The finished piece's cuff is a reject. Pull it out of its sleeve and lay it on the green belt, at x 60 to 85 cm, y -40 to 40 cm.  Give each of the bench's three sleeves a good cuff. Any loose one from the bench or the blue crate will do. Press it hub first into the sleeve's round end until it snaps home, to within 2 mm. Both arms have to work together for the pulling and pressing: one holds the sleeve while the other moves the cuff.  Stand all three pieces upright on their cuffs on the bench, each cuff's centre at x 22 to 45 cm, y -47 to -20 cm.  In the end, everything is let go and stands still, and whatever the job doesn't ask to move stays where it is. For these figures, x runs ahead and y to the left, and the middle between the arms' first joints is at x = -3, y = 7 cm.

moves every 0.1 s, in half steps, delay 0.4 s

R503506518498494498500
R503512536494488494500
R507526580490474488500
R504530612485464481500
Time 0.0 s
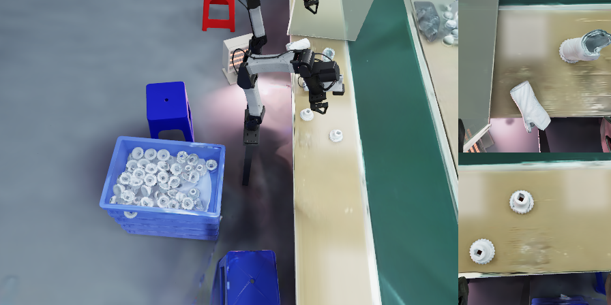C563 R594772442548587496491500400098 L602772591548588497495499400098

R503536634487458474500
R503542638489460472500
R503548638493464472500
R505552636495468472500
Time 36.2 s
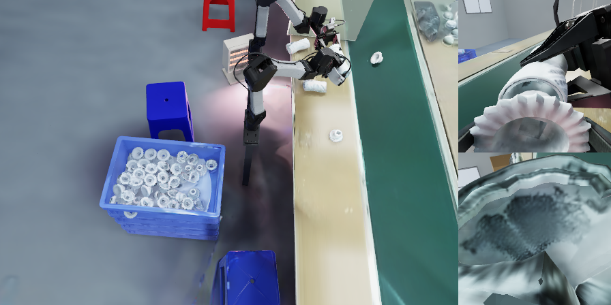C563 R628790515578533554463593496055 L622788530535499406406499465069

L509496478
L507496486
L502496492
L500496496
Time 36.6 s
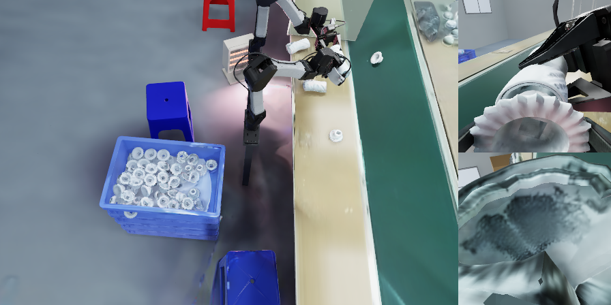C563 R628790515578533554463593496055 L622788528535499406406499465069

L500496496
L500496496
L500496496
L500496496
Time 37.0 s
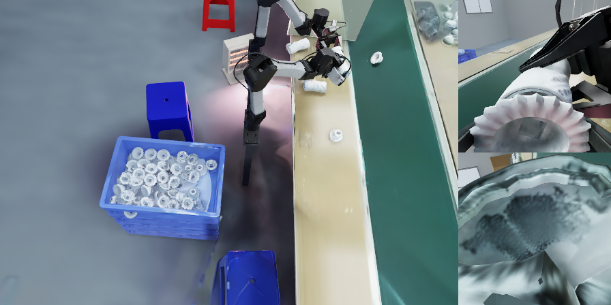C563 R628790515578533554463593496055 L624788526535499406406499465069

L500496498
hold
hold
hold
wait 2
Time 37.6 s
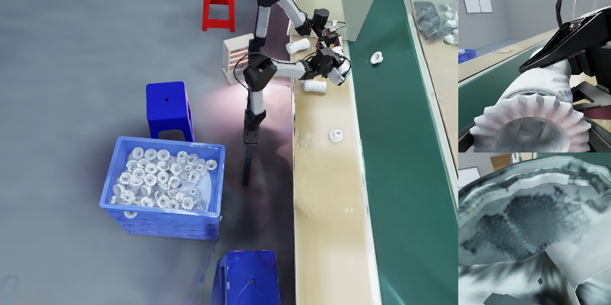C563 R628790515578533554463593496055 L624788526536499407407499464069

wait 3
R487502521502490500490 L498498492
R475502539504480502490 L497496482500504498490
R458502560506468502490 L495496476
R441502580508456504490 L493498470500506500490
R426502599510446506490 L491498466500508500490
R412502611512436508490 L489500462500510500490
R412502611512438508490 L489500466500508500490
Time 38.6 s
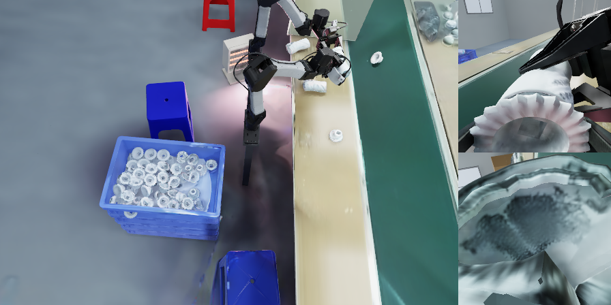C563 R628789515578533554464593496055 L624787525536499407407499464069

R412502611512438508490 L487500468500508500490
R412502611512436508490 L485500469500510500490
R412502611512436508490 L485500469500510500490
R412502611512436508490 L485500469500510500490
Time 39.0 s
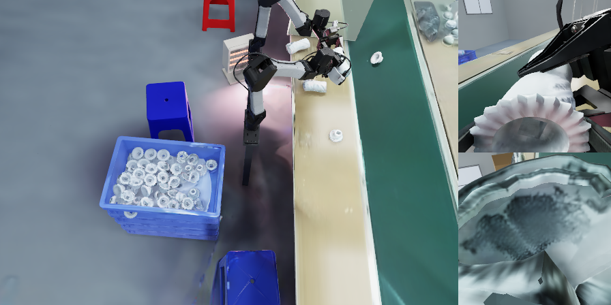C563 R628789515578532554464593496055 L624787524535499406406499465069

R412502611512436508490 L487500468500508500490
R412502611512436508490 L487500468500508500490
R412502611512436508490 L485500469500510500490
R447504570506462506490 L491502480500506500490
R481508527502486504490 L498502492500502500490
R500508496500502502490 L500504500500500500490
R519508465498518500490 L502504508500498500490
R519508467498518502490 L502504506500498502522
R513508475498514502490 L500504506500498502522
R513508475498514502490 L500504506500498502518
R509506484500510500490 L500508506
R506506488500508500490 L500508506
R506506490500506502490 L500508506
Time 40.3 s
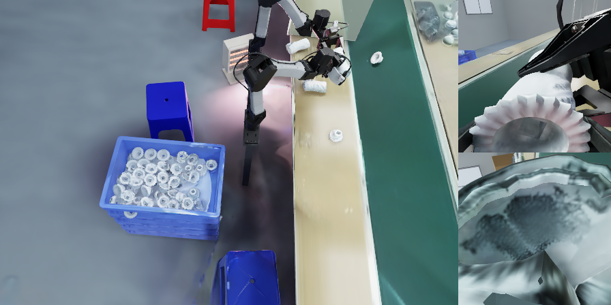C563 R628789515578532554465593496055 L625787524535499406406499465071

R511506474494508498490 L497508516500490510500
R514506457490508492490 L493508524499482520500
R521510417473512485490 L480512541498464540500
R524514385459516478490 L468516553496450556500
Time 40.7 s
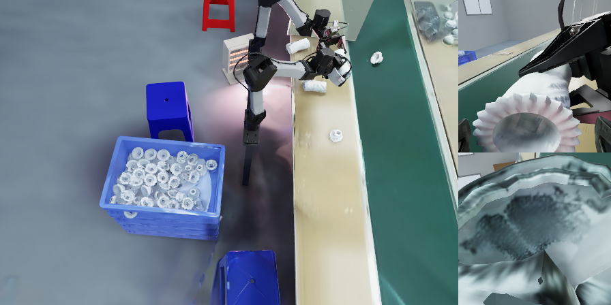C563 R630789512580533550464593496055 L625786524535499406406499465090

R517516357445520474490 L456530542501440570500
R508512348437520472490 L451544526505436578500
R498516344431520475490 L436572496517436579500
R492520342427520479490 L431588483529434579500
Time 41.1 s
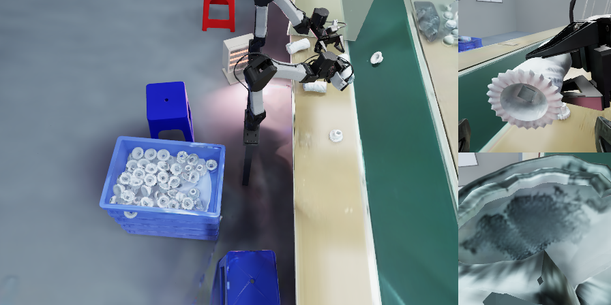C563 R633790503585533542468594492055 L623788527544505410412486456090

R488526344425520487490 L435594474546432560500
R488528344424522491490 L445582474560428540500
R488526346424522495490 L477586487566424511495
R488528346424522501490 L506598502572420489495
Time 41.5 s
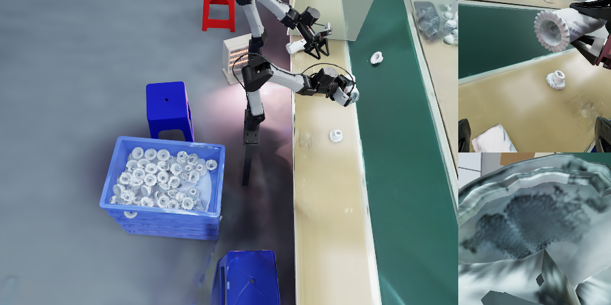C563 R636793479593530523476593472055 L611794528556532424436458435090

R488540346424522511490 L531578523559428476500
R490554346425522517490 L541548530543440468500
R491578362423518523490 L539508531521460471500
R491594378423514527490 L527492523511476480500
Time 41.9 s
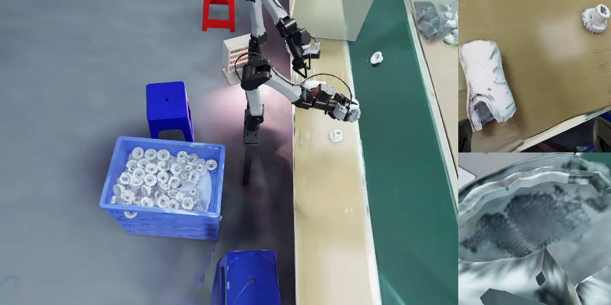C563 R635795447597525494477578441055 L594815517554575461469474409087

R493632418427506533490 L515490517506486488500
R494656450433500535490 L508496510506492492500
R493662482451496532490 L504500508506496496500
R492656496467496527490 L502502506506498496500
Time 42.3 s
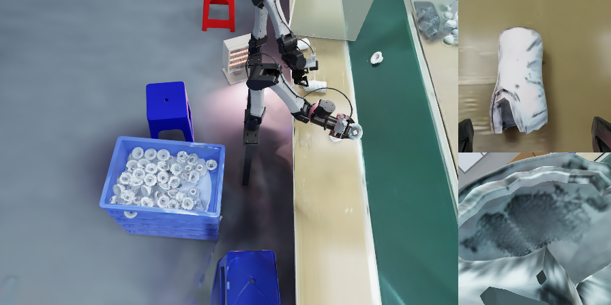C563 R635798423594520473466554423055 L597825519566575491491497400085

R492620502481496519490 L500502504
R492596504491498514490 L498504504
R492564504496498510490 L498504504
R492546504500498508490 L498504504
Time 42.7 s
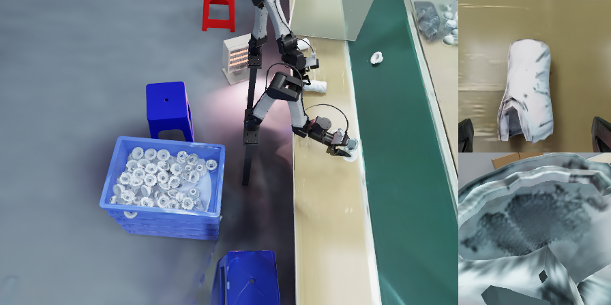C563 R635820411591518463460519410055 L599823520570571496496498400085

R494530504502498506490 L498504502
R494524504 L498504502
R494520506 L498504502
R494520506 L498504502
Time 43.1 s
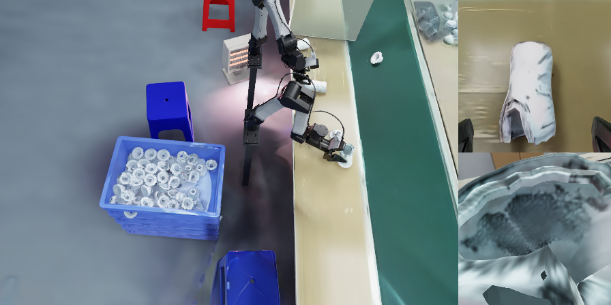C563 R634832411591520463460511409055 L599823520571570497496499400085

R494520506 L498504502
R494520506 L498504502
R494518506 L498504502
R496512504 L498504502
R496512504 L498504502
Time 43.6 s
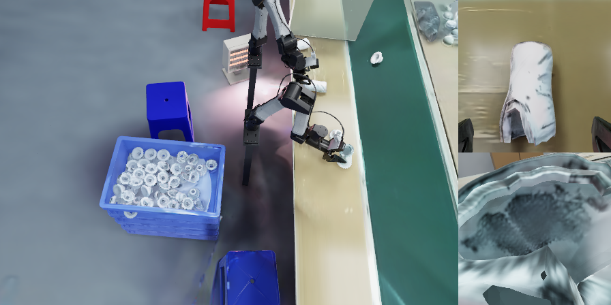C563 R634833410590521462460511409055 L599823520571570497496499400085

R498510504 L498504502
R498510504 L498504502
R498510504 L498504502
R498510502 L498504502
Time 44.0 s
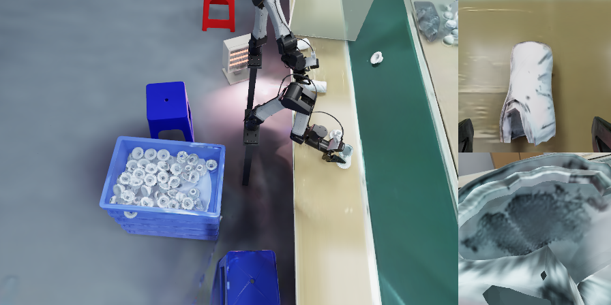C563 R634834411590521462460511409055 L599823520571570497496499400085

R498510502 L498504502
R498510502
R498510502
R498508502
R498508502
R498508502
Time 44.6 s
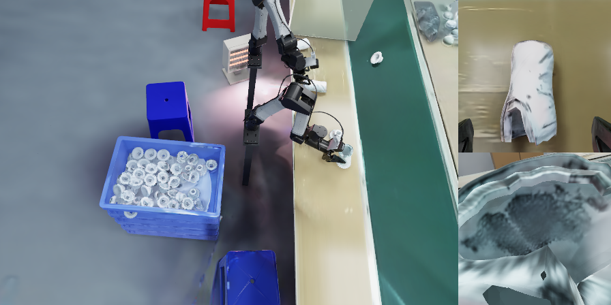C563 R634834411590521463460511409055 L599823521571570497496500400085

R498508502
R498508502
R498508502
R498508502
R498506502500500502534 L510514500
R498506502500500502534 L518530499500502502500
R500502500500500500527 L536560501502506502500
R512468496496500490500 L550584506504508502500
R500448500494500488500 L550590512508508504500
R484438507494500490500 L541584512510508506500
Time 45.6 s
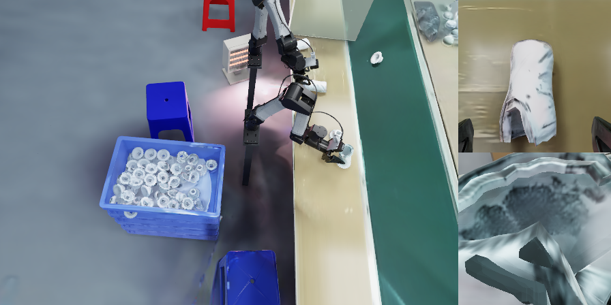C563 R632837411590524463460511409074 L599824520571570496496499400085

R453412522496500492500 L528556507506508504500
R429392535496500492500 L522534503504506502500
R430380547496496496500 L514516503
R440384554498492500500 L510506504
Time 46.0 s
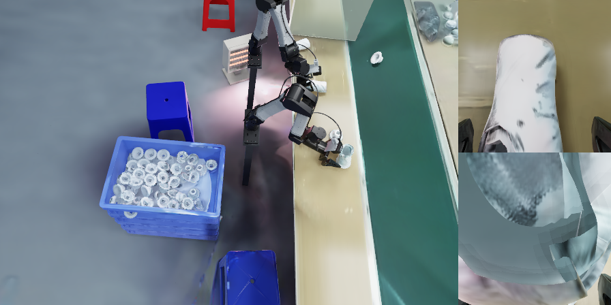C563 R631840412589527463459511409088 L606837520571570494494497400085

R464394561498486508494 L508502504
R487404577498480512494 L510502504
R513432592499472524490 L510500504
R534442597499466528493 L510500504
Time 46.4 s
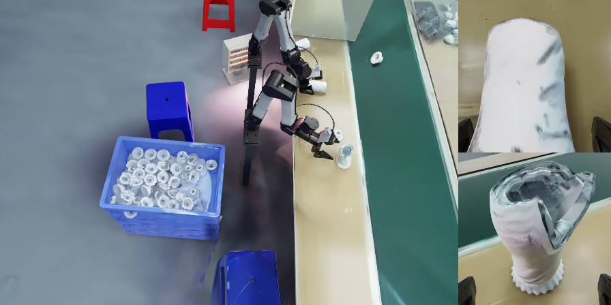C563 R619828418588532464459511409088 L608843520570571493491499400085

R544480596497464532490 L508500504500498500460
R546512594495464534493 L504500502500500500460
R541528575493472530494 L504498498500500500460
R532528553493480522500 L502498498500500500460
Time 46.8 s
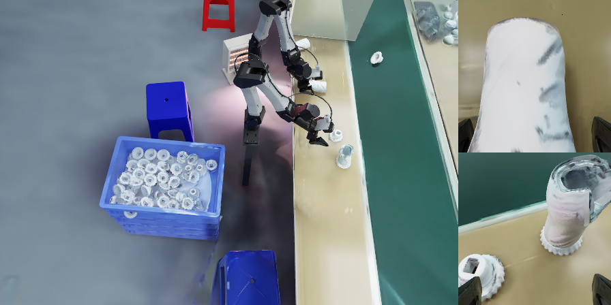C563 R613822430584549475466509406079 L609843520570571493491499400085

R525500523492490506500 L502498498500500500460
R520484507494496498500 L502498498500500500460
R516476501494500494500
R516476499496500494500
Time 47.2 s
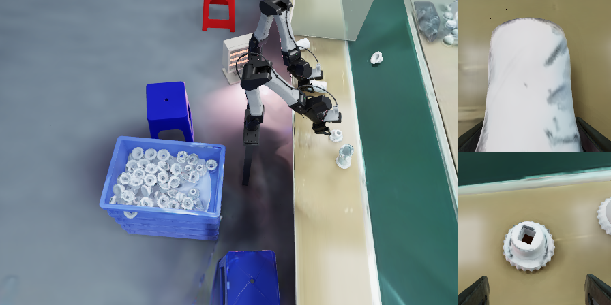C563 R617828447571571494486505401068 L609843521570571494491500400058

R516476499496500494500 L502480498
R516476499496500494500 L504460498
R512480500496500494500 L510420500492496508490
R506490502 L516380497482490513490
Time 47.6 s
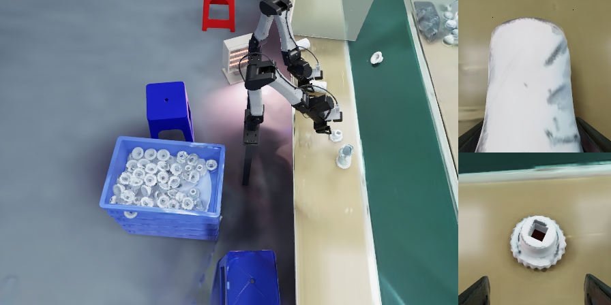C563 R618830449568573495489504401068 L609843521570571494491500400058

R502494500 L536362489461480523490
R502494500 L549364476443470532490
R502494500 L549404480434460547490
R502494500 L543440478430454557490
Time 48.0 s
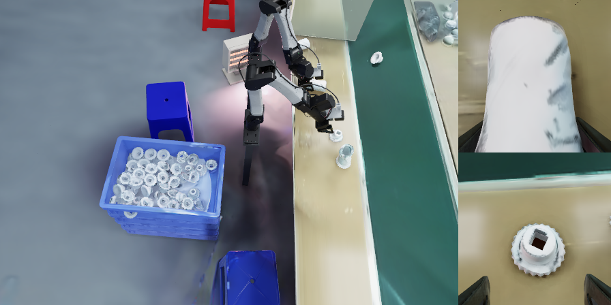C563 R620828449570572494489503401068 L608842522566575498491505401058

R502494500 L537474475430452565490
R502494500 L531492473431452571490
R502494500 L529488471431450571490
R502494500 L531478467428448567490
